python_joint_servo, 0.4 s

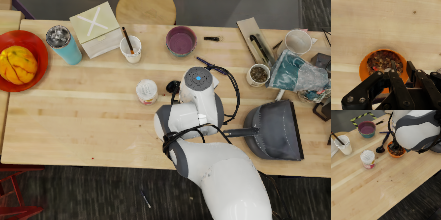R joints -1 12 7 -128 -3 141 8, 540 60 93, 0 -1 -100, -1 100 -1, 24. Camera 303 148 1130, 22 0 -98, -1 -100 0
arm.servo_j([-0.012, 0.204, 0.117, -2.229, -0.057, 2.454, 0.137])
arm.gripper.move(0.024)

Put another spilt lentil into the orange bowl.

arm.servo_j([0.040, 0.080, 0.159, -2.544, -0.025, 2.637, 0.217])
